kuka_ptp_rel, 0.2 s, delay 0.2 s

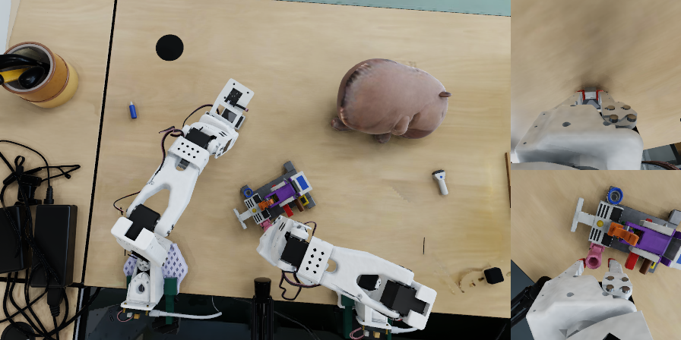R joints -75 -17 21 73 -106, 69 -17 53, 5 14 -99, 79 -62 -4, 28. L joints 21 17 4 45 88, 259 90 15, 36 -14 -92, 47 88 5, 13. Camera 101 17 669, 12 1 -99, 7 -100 0

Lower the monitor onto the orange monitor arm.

R: PTP_REL {A1 0.52, A2 0.56, A3 -5.07, A4 5.35, A5 0.39}
R: GRIP(29.4)
L: GRIP(4.7)
